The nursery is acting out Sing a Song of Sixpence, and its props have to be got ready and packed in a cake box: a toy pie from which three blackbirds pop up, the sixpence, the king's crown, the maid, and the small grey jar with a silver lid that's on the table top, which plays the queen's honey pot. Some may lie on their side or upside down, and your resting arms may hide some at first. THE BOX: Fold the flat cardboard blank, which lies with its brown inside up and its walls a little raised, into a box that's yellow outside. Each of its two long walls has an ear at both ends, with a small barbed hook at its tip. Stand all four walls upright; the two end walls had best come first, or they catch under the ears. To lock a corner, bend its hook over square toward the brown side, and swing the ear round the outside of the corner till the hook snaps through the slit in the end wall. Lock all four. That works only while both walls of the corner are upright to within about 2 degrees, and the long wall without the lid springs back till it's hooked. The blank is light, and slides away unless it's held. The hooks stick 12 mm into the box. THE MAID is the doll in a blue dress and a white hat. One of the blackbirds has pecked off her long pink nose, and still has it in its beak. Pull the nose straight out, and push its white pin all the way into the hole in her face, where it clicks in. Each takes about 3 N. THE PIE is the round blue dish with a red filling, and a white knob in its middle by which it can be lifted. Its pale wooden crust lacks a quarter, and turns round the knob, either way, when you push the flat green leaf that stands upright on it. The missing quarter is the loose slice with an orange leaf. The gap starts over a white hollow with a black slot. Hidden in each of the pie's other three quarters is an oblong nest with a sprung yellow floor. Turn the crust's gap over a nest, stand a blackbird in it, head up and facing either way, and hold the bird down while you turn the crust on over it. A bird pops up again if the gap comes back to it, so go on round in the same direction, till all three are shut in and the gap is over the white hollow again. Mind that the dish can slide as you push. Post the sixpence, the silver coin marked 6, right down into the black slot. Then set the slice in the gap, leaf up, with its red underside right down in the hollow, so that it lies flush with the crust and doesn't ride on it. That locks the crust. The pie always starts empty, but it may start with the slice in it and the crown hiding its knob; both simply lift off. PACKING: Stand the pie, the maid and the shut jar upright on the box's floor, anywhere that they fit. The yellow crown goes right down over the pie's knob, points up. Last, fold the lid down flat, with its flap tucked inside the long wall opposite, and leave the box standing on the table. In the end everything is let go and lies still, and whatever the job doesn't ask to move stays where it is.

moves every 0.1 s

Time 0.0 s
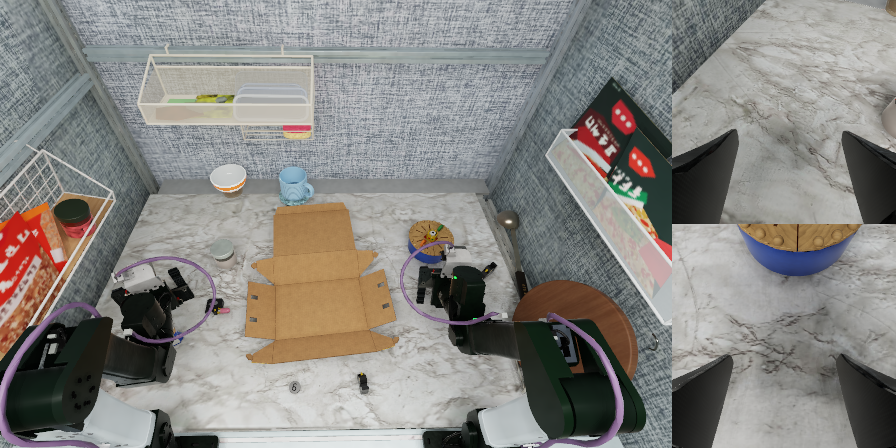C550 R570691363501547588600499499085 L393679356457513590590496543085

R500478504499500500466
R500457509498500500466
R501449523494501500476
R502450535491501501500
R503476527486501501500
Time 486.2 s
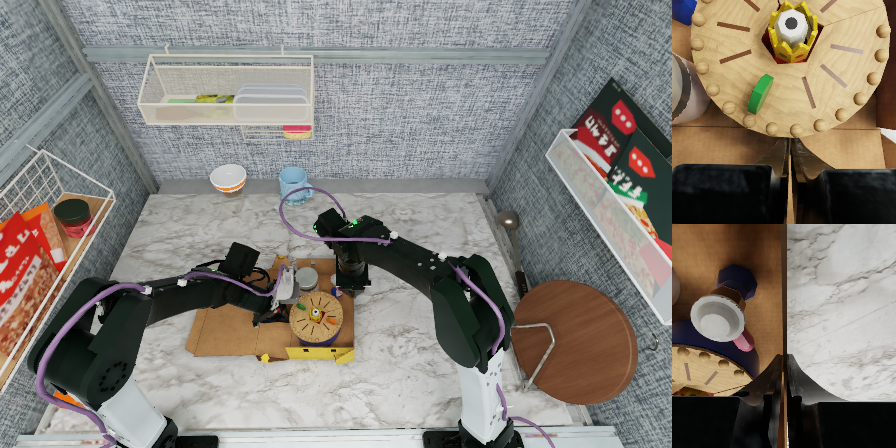C550 R514685351508596526600492498003 L475693337579562499500498400000

R496505500 L509492502502503496500
R496505500 L508492502502503496500
R496505500 L508492502502503496500
R496505500 L509492502503503496500
R496505500 L509492502502503496500
R496505500 L509492502502503496500
R496505500 L508492502502502496500
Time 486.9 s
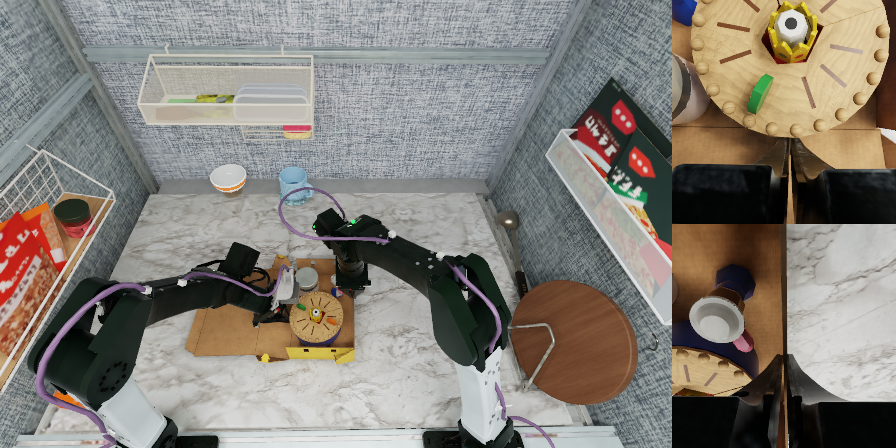C550 R514686351510596525600491497004 L475693337579562499500498400000

R495504500 L508492502502502496500
R495503500 L508492502502502496500
R495503500 L508492502503503496500
R495503500 L509492502503503496500
R495503500 L511491502503503496500
R496503500500501503497 L512491502502502496500
R496503500501501503497 L514490502503502496500
R496503500501501504497 L515490502503502496500
R496503500500501504497 L515489502503503496500
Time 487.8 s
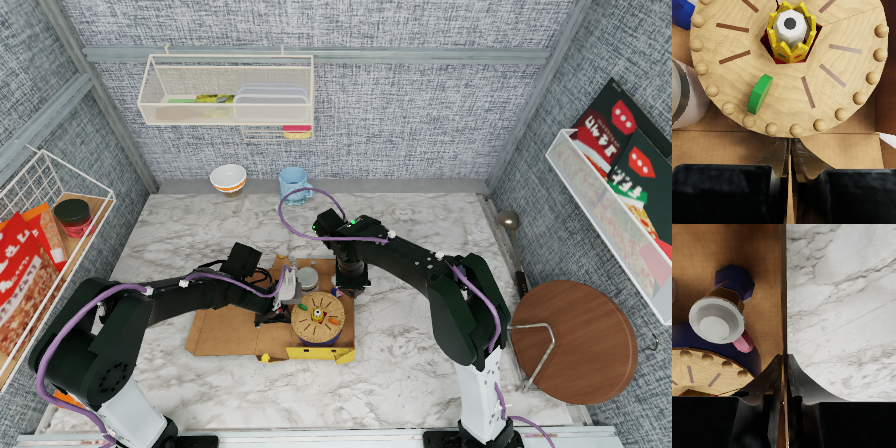C550 R514686351510596525599491497004 L477693336579562498500497400000

R496503500500501504497 L515489503503503496500
R496503500500501504497 L515488504503502495500
R496503500501501504497 L514488504503502495500
R496503500501501504497 L513488505503502495500
R496502500501500504497 L512488505504503495500
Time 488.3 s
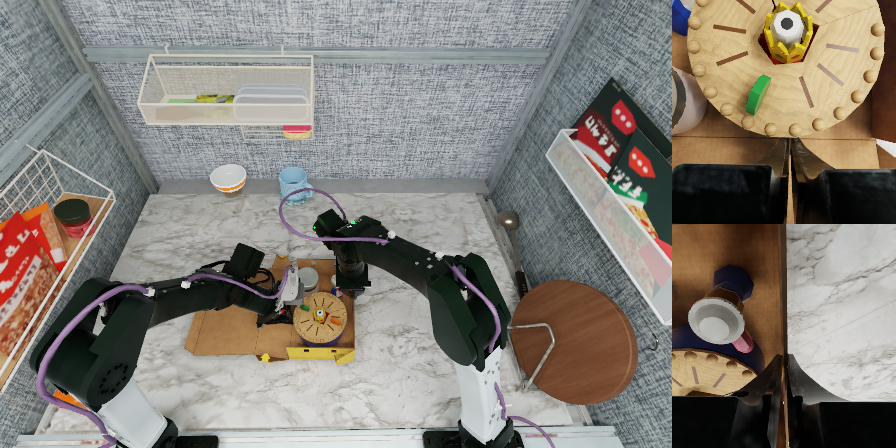C550 R514686351510596524599491496004 L478693336578562498500497400000

R496501500501500504497 L511488505504503495500
R496501500501500504497 L511488505504503495500
R496501500501500503497 L511488505504503495500
R496500500501500503497 L511488505504503495500
R496500500501500503497 L511488505504503495500
R496500500501500504497 L511489505504502495500
R496500500501500504497 L509489505503502496500
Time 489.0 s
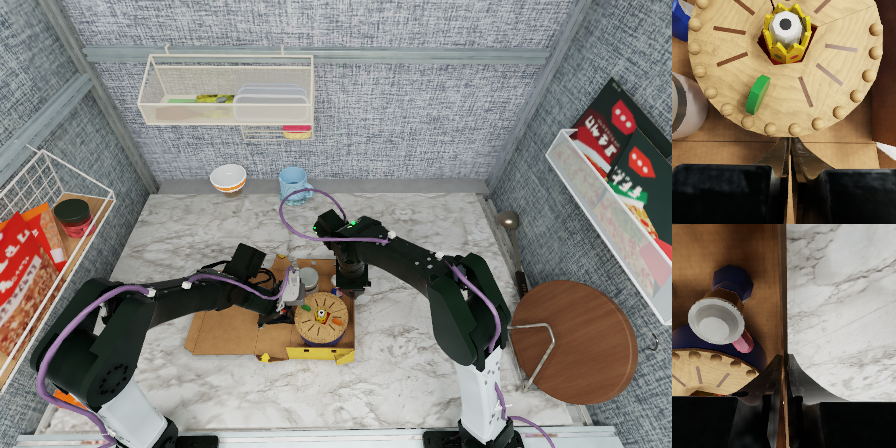C550 R514687351510596524600491496004 L479693336579562498499498400000

R496500500501500503497 L508489505503502496500
R496500500501500503497 L506490505502501496500
R496500500501500503497 L506490505502501496500
R496500500501500503497 L505490505502501496500
R496500500501500503497 L506490505502501496500
R496500500501500503497 L506490505502501496500
R496500500501500503497 L506490505502501496500
R496500500501500503497 L506490505502501496500
R496500500501500503497 L506490505502501496500
R496500500501500503497 L505491505502501497500
R496500500501500503497 L504492503501501497500
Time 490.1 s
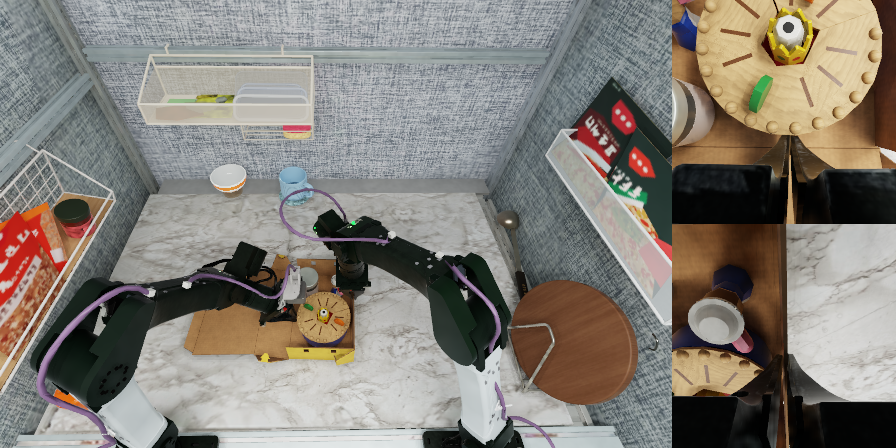C550 R514687351510597524600491496004 L480692337580560499498500400000

R496500500501500503497 L503495502
R496500500501500503497 L502497500
R496500500501500503497 L501497500
R496500500501500503497 L501498499
R496500500501500503497 L501498499
R496500500501500503497 L501498499
R496500500501500503497
R496500500501500503497 L501498499
R496500500501500503497 L501498499
R496500500501500503497 L501498499
R496500500501500503497
R497500500501500503497 L495496499500500499522
R497500500501500503497 L490493499500500499522
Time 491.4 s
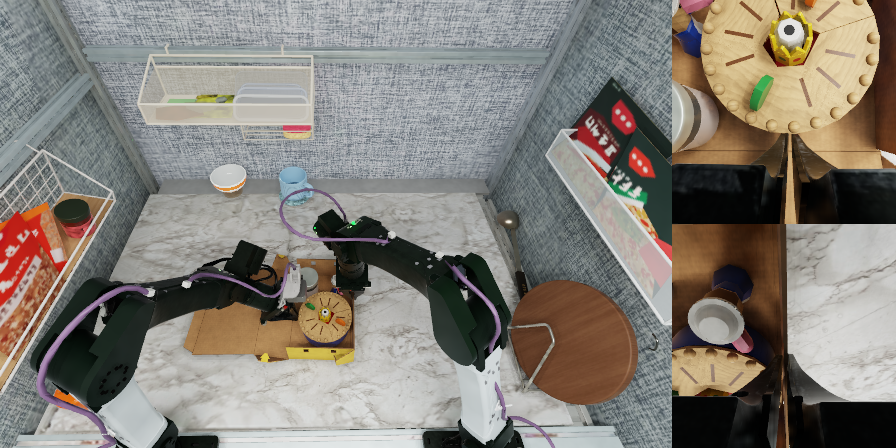C550 R514687351510597524600491496004 L481691337581559498498500400011

R498500500501500503497 L488490502500504499519
R499500500501500503497 L485487505500507499500
L489483508500514498500
R500499500 L493486506497520498500
L492496500493524501500
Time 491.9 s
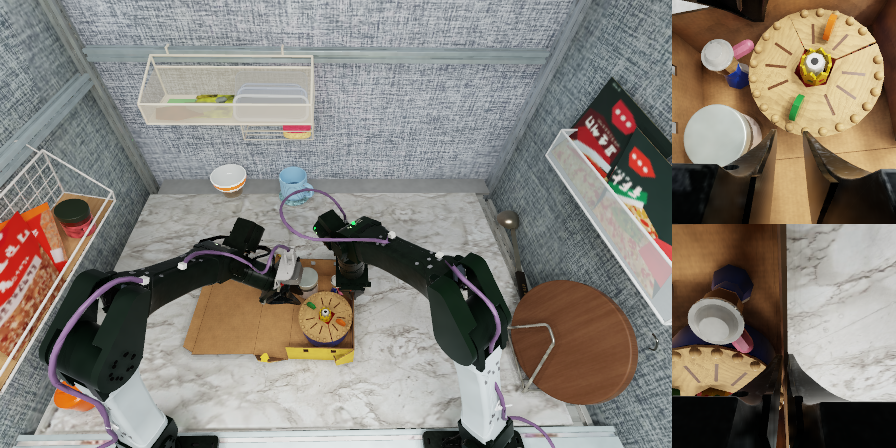C550 R514687351509597524600491496004 L483679346585552490483509402021

L489502493490526503500
L487504485489523503500
L487504479488521503500
L488508473488515504500
L490511473488510505500
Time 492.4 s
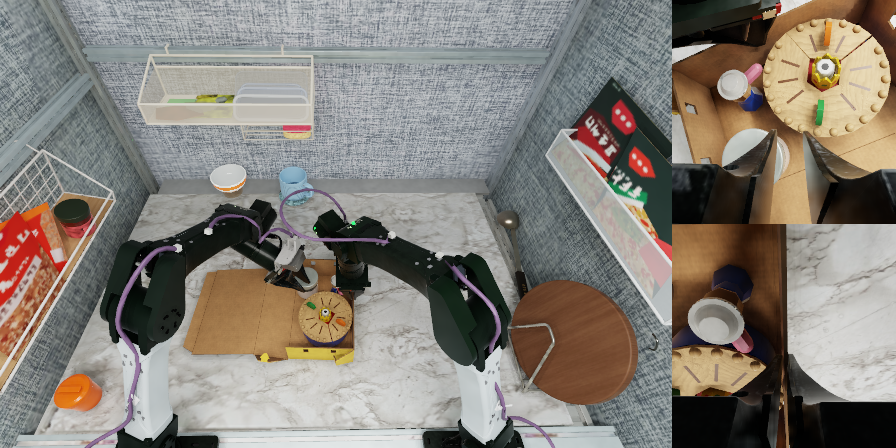C550 R514687351509597524600491496004 L485677350582549470460511409021

L491516472489506506500
L495517476490503506500
L498519478491502506500
L497521479491501507500
L495522480491500507500
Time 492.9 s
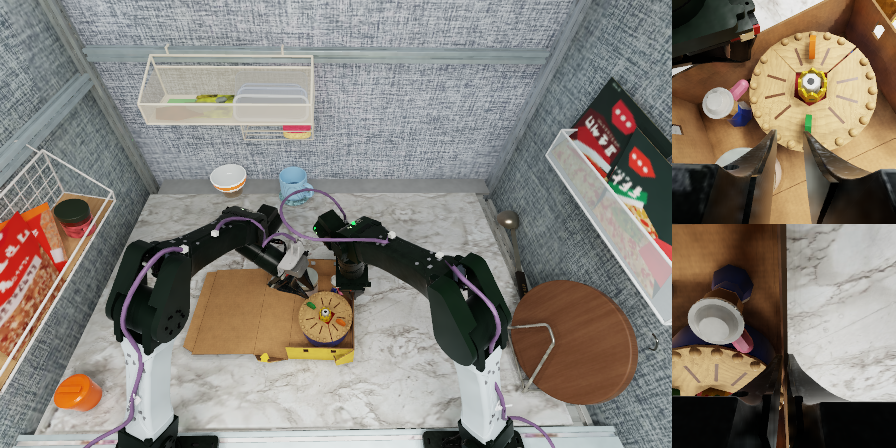C550 R514687351509597524600491496004 L488678346581548465456510411021

L494522481491499508500
L494521482491499507500
L494520482491499507500
L492518484492499507500
L489517485492499507500
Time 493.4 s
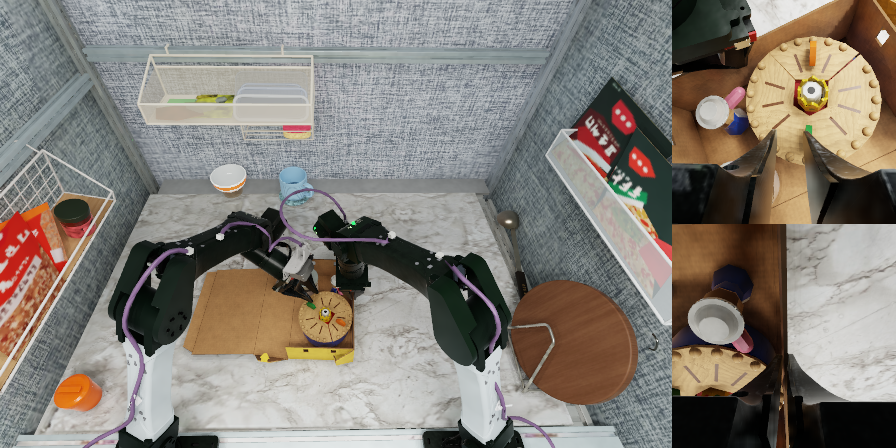C550 R514687351509597524600492496004 L490679345581547465456509411021

L488517484492499508500
L488517484492500508500
L488517483492500508500
L488517483493500508500
L488517483493500508500
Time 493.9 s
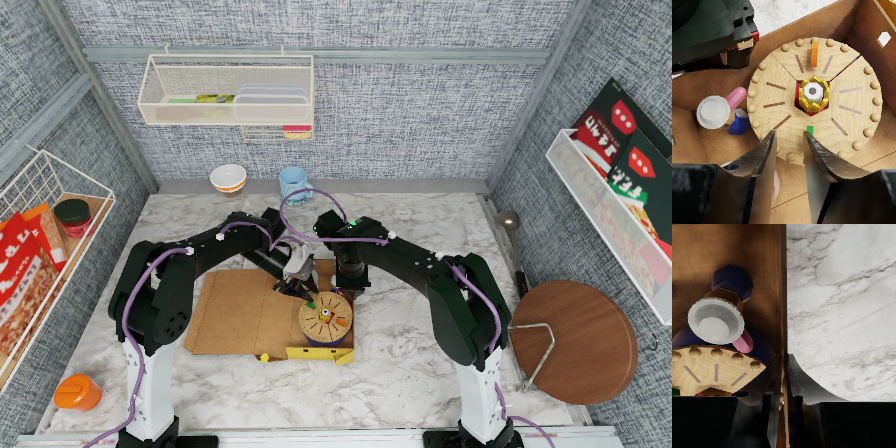C550 R514687351509597524600492496004 L490679345581547465457508410021

L487517483493500508500
L487517483493500508500
L487517483493501508500
L487517483493501508500
L487517483493501508500
L487517483493500508500
L487517483493500508500
L487513484493500508506
L486510484493501508506
L485507483493501508500
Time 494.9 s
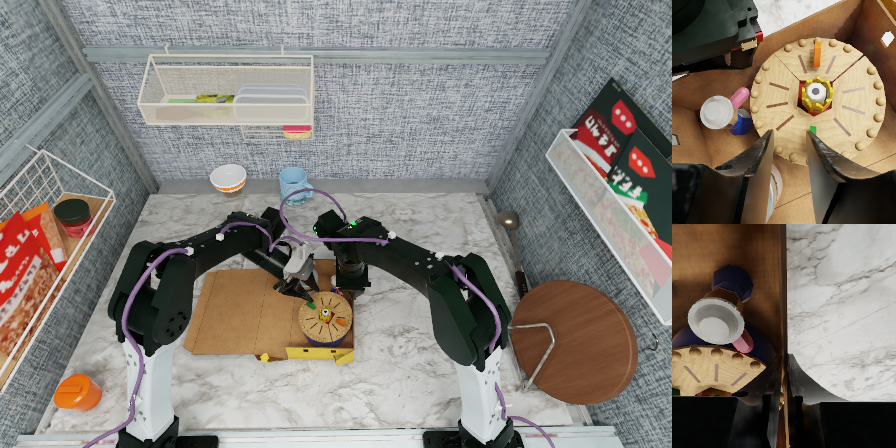C550 R514687351509597524600492496004 L491679346581547466457510410026

L485503483492501508500
L484500484492500508500
L484497485493500508500
L485498487494500508500
L485500488495500507500
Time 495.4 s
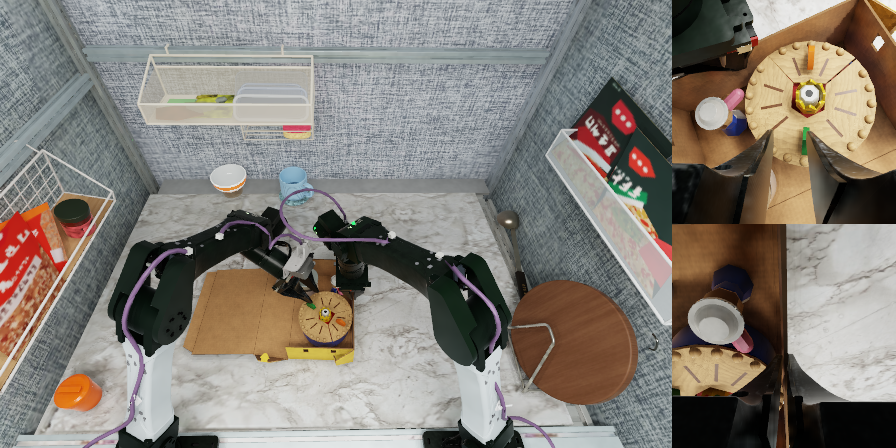C550 R514687351509597524600492496004 L490678344581547464457506410027

L486501488495500507500
L486502488496500507500
L486502488496500507500
L486502489496500507500
L486502489496500507500
L486502489496500507500
L486502489496500507500
L486502489496500507500
L486502489496500507500
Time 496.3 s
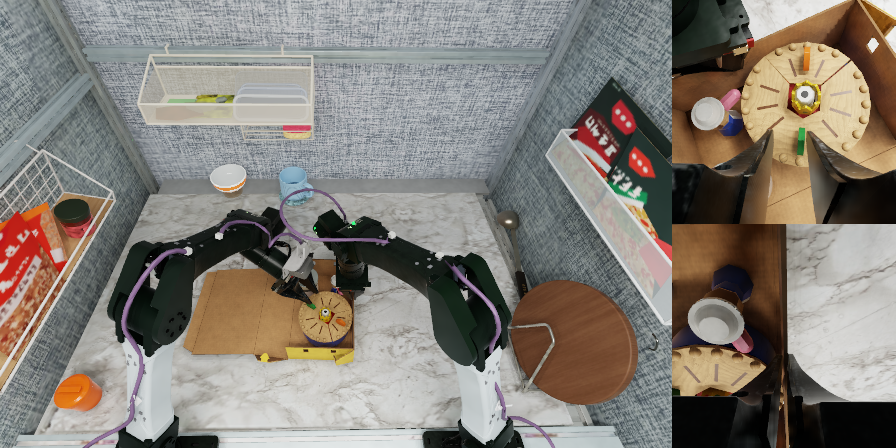C550 R514687351509597524600492496004 L490678343580547463456504410027

L488502491497500506500
L490504494498500505500
L491506495498500504500
L492507496498500504500
L492506496498500504500
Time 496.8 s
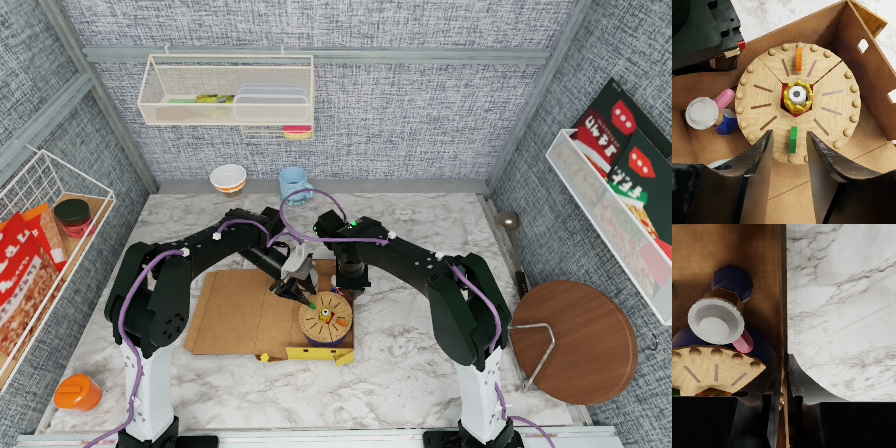C550 R514687351509597524600492496004 L489677342579548463456503410027

L492506496498500504500
L492506497498500504500
L493506498498500504500
L493506498499500504500
L493506499499500503500
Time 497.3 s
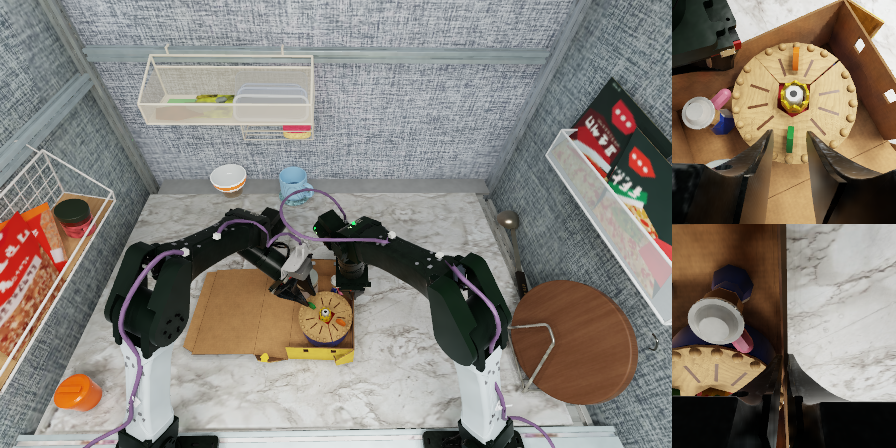C550 R514687351509597524600492496004 L488677342579548462456502410027

L493506499499500503500
L494506499499499503500
L494506498499499503500
L494506499498499503500
L494506499499499503500
L494506499499499503500
L494506498498499503500
L494506499498499503500
L494506499498499503500
L494506499498499503500
L494506499498499503500
L494506499498499503500
L495506498498500503500
L496510498498500503495
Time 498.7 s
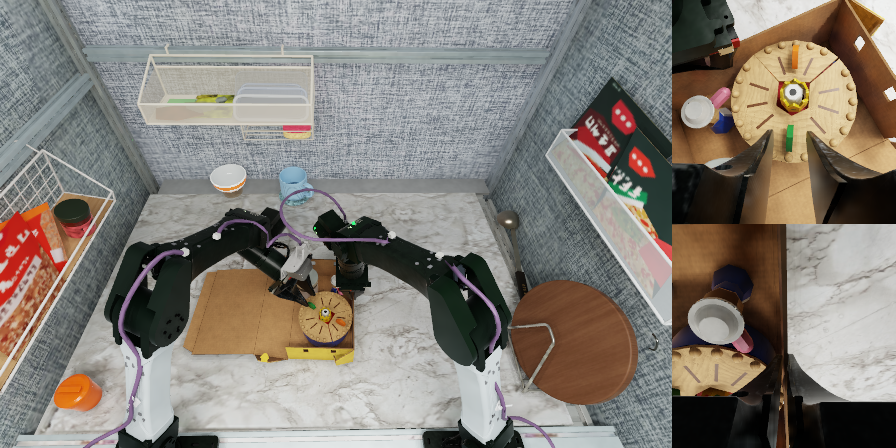C550 R514687351509597524600492496004 L488677342579549462455502411026

L497513498498500503494
L498515499
L498518499
L498519499
L499521499
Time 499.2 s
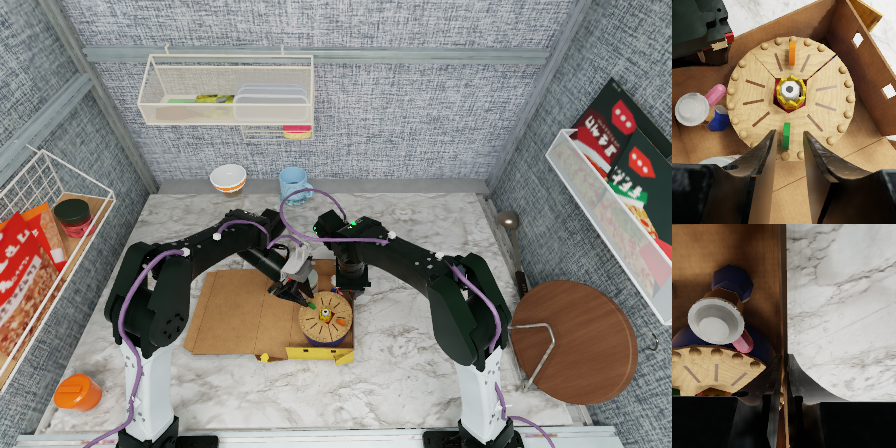C550 R514687351509597524600492496004 L488678341578550462455502411021

L499523499
L500523499
L499521499
L499519499
L499518499497500501500
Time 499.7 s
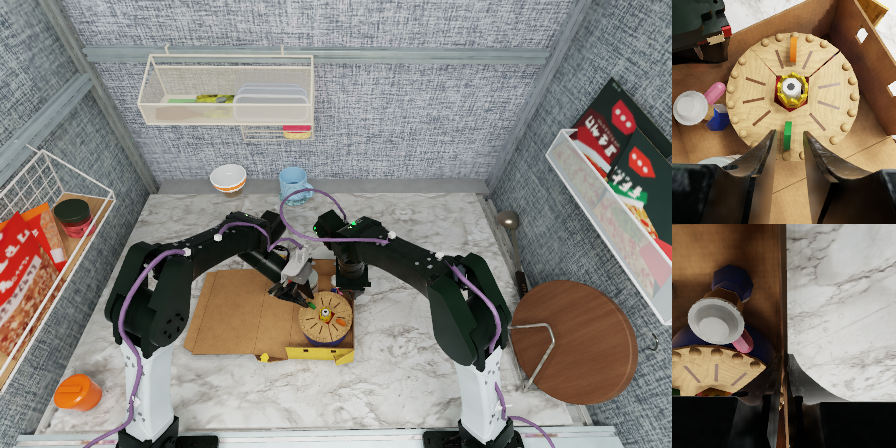C550 R514687351509597524600492496004 L488680341578550462455503411021

L499518498497500502500
L499518498497500502500
L499517498497500502500
L498517498497499502500
L498517498497499502500
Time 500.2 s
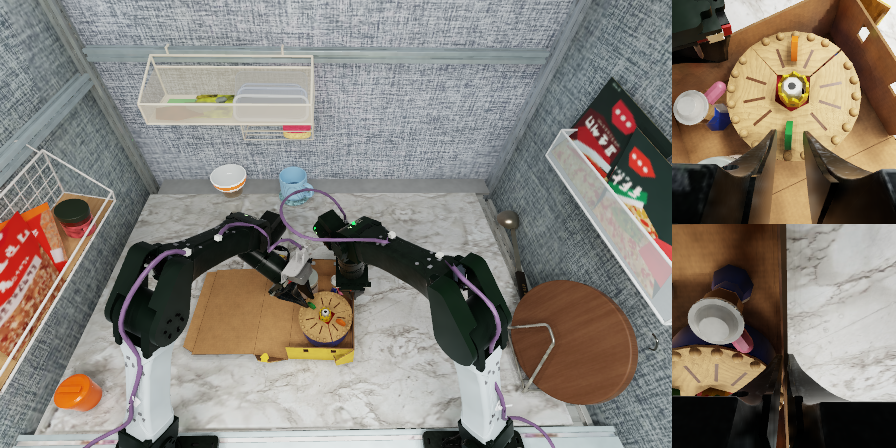C550 R514687351509597524600492496004 L488680342578550463455503411021

L498516498496500502500
L499514499497500502500
L499513499497500501500
L500513500
L500513500
L500513500
L500513500
L500513500
L500513500
L500513500
L500512500
